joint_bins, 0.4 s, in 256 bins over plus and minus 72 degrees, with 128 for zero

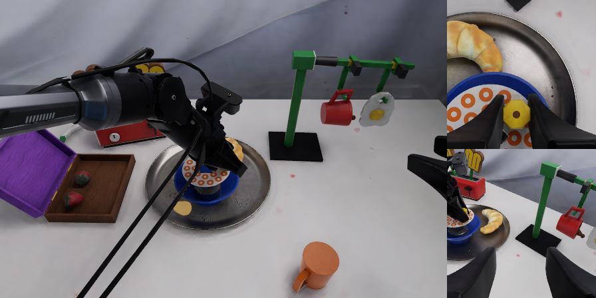R joints -25 53 -24 81 57 -111, 266 -249 248, 82 47 -32, 52 -85 9, 41. L joints -35 117 -86 -15 35 25, 411 -2 101, 35 -38 -86, -73 -68 0, 19. Camera 17 -5 497, 73 0 -68, -1 -100 -1

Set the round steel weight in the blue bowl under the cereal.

128 127 129 129 128 127 108 128 128 130 127 126 129 0
